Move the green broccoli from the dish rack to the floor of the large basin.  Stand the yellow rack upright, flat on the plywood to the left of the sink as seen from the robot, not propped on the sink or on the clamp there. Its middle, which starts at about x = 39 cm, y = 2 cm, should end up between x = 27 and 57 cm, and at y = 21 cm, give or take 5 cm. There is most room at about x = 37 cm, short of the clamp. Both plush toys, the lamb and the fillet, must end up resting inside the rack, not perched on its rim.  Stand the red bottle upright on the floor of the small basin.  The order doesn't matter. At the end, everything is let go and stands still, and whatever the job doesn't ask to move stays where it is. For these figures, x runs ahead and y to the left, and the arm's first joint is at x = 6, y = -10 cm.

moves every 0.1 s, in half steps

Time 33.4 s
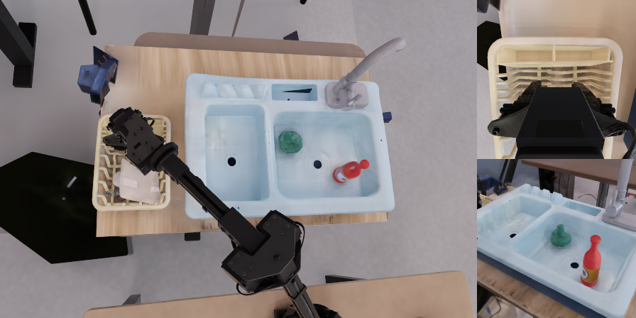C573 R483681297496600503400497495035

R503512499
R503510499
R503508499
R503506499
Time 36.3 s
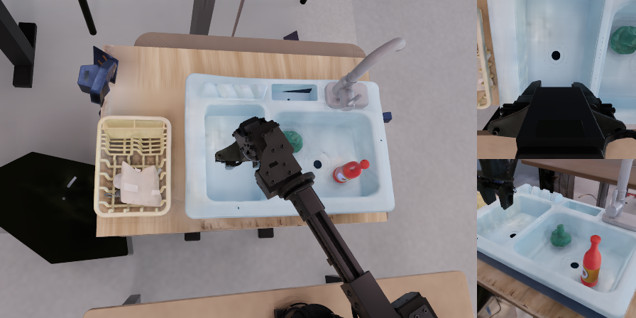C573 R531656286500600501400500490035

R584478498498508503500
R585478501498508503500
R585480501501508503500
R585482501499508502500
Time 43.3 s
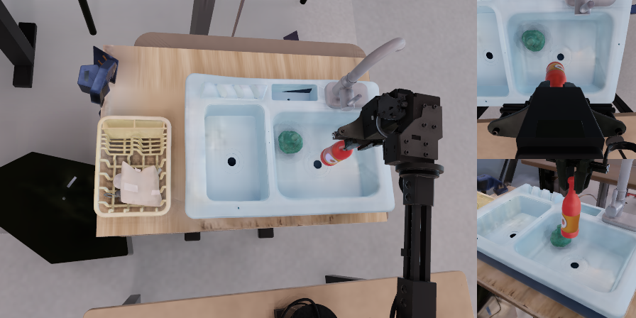C573 R569639293498600499400498497014

R424502522498494499490
R424504522498494499490
R425508521
R425512521
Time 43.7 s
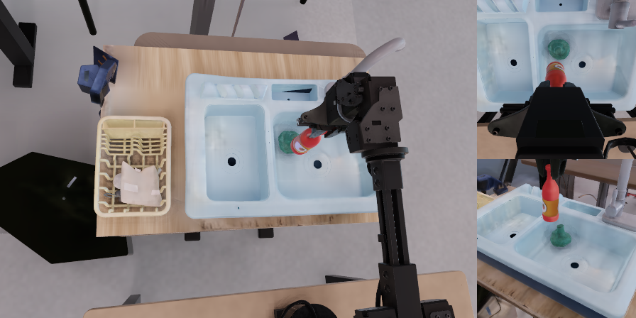C573 R555638297498600500400498496014

R425518521
R425522521
R427528520
R429536519
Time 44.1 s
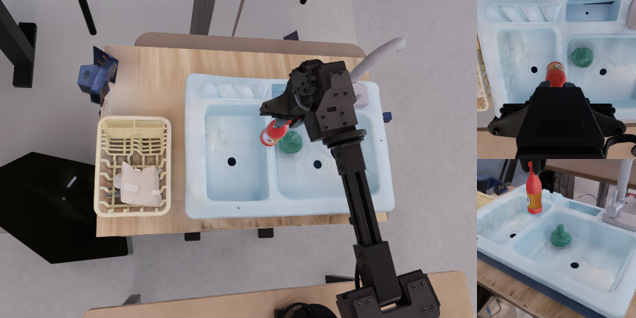C573 R541641300498600498400498496014

R436548519
R444552517
R463538511
R475538507
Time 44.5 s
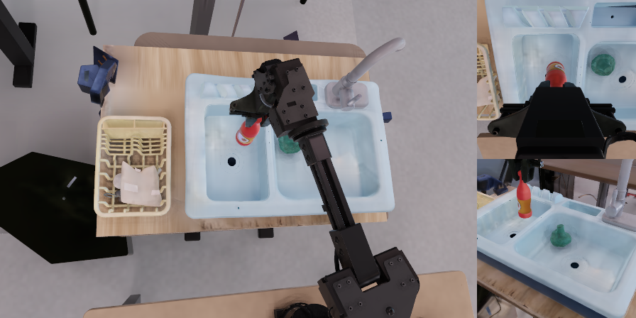C573 R532648303498600497400498495014

R481540506
R485540504
R490540500
R496536499
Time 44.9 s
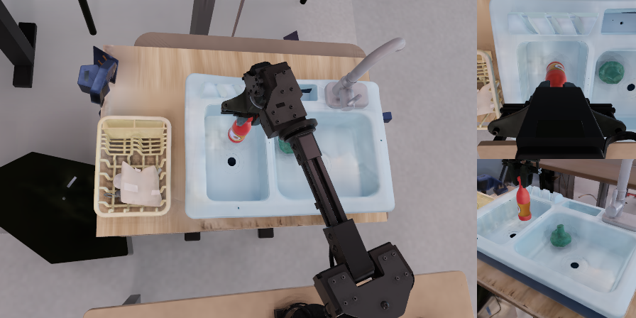C573 R530653304497600499400497495014

R498532499
R498528499
R498524499
R498524499
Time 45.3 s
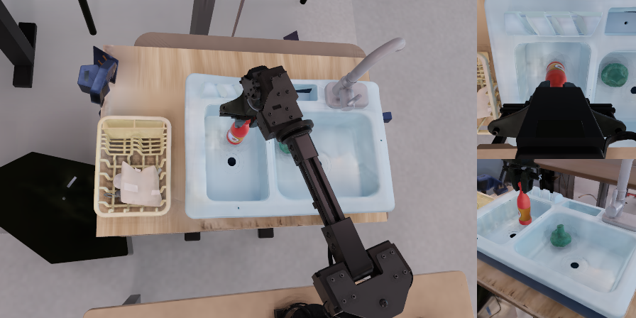C573 R530656304497600499400497495014

R499526497
R499524497
R498518499498500499520
R498514499498500499520
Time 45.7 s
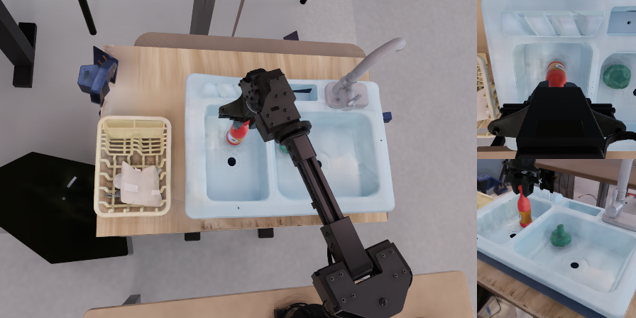C573 R530658304497600499400497495024

R499512497498498499516
R499512497
R499512497
R498508499
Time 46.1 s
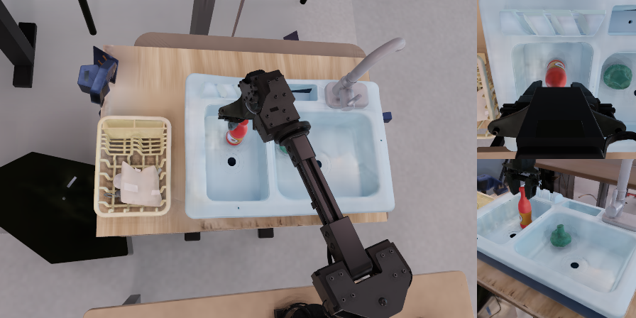C573 R530659304497600499400497495033

R500504500
hold
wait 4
R500470500
R501442498
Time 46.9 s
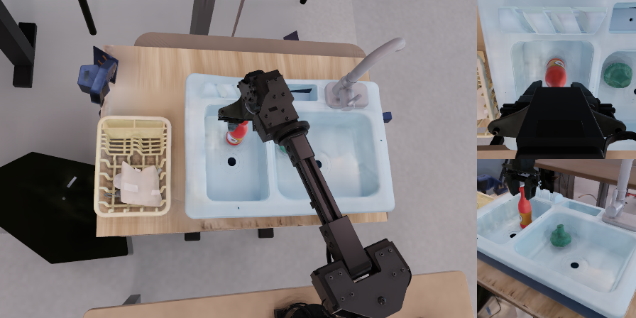C573 R530657304498600497400498495033

R505412493500500500519
R506394487502500501519
R504430491503500502511
R501466498506500502500
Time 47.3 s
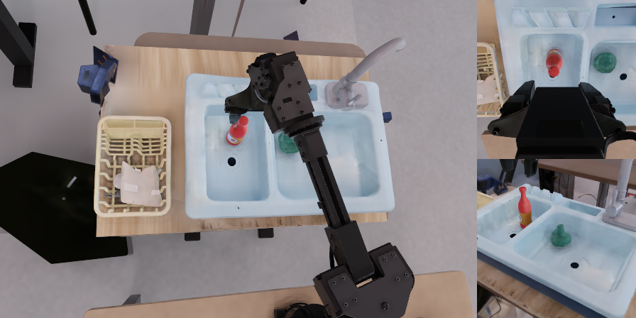C573 R531644302498600496400498495051

R501488498
R500492500
R500492500
R500494500
R500494500
